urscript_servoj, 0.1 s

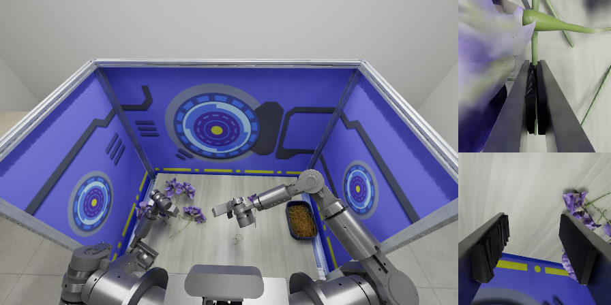R joints 12 108 -38 -79 -89 -53 90, 425 42 237, 30 24 -92, -44 89 9, 41. L joints 57 77 -70 -97 -17 125 -22, 455 406 76, 5 -1 -100, -27 -96 0, 2. Camera -90 -21 1312, 67 3 -75, 3 -100 -2
servoj([0.2157, 1.8850, -0.6614, -1.3744, -1.5607, -0.9172, 1.5646]) # right
rq_move(147) # right
servoj([0.9937, 1.3522, -1.2221, -1.6974, -0.2958, 2.1860, -0.3841]) # left
rq_move(251) # left

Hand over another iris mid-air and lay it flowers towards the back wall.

rq_move(148) # right
servoj([1.0006, 1.3530, -1.2228, -1.6963, -0.2926, 2.1787, -0.3870]) # left
rq_move(255) # left
